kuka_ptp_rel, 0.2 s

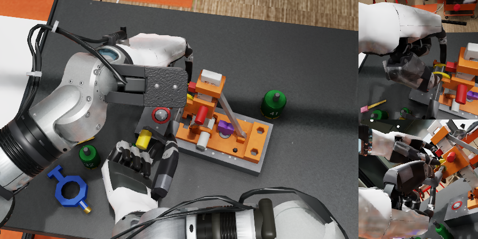R joints -75 -15 88 -8 -94 -43 67, 334 21 141, 96 -28 -7, 10 55 -83, 16, tips 10 87 181, 0 119 180, -11 82 116, -28 85 117, -46 87 119. L joints -70 34 -50 18 6 35 -35, 412 4 158, -7 -42 -90, -98 18 -1, 21, tips 6 -83 183, -4 -122 179, -16 -84 118, -33 -83 117, -51 -87 118. Camera 93 -33 765, 40 6 -91, 14 -99 0

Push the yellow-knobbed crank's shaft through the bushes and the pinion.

R: PTP_REL {A1 -0.57, A2 -0.32, A3 0.20, A4 0.62, A5 -0.20, A6 0.36, A7 -1.18}
R: GRIP(0.0)
L: GRIP(0.0)
